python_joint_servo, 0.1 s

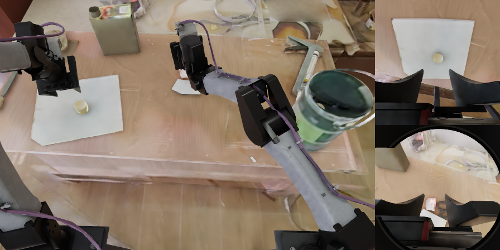R joints 32 169 134 18 18 1, 646 32 108, 93 22 -29, 25 -96 8, 60. L joints 13 122 80 -19 0 0, 455 418 131, 47 11 -88, 24 -97 0, 72. Camera -28 3 759, 49 2 -87, 2 -100 -1
right.servo_j([0.560, 2.955, 2.342, 0.313, 0.309, 0.012])
right.gripper.move(0.060)
left.servo_j([0.235, 2.125, 1.390, -0.335, -0.002, -0.004])
left.gripper.move(0.072)

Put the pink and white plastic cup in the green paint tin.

right.servo_j([0.565, 2.963, 2.356, 0.303, 0.310, 0.015])
